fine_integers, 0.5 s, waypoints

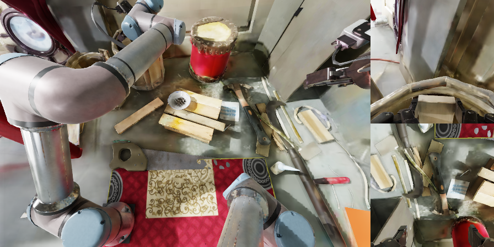R 376 -362 424, 48 -2 -88, -1 100 -3, 88. L 835 339 255, 31 67 -68, 91 -42 0, 56. Camera 76 7 764, 45 2 -89, 1 -100 -1
37592,-36214,42402,-233,26446,-295,8759,83535,33868,25470,-21409,-13659,-9449,5582

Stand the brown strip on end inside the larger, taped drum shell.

37593,-36214,42404,-233,26446,-295,8760,83507,33872,25107,-21428,-13620,-9378,1518
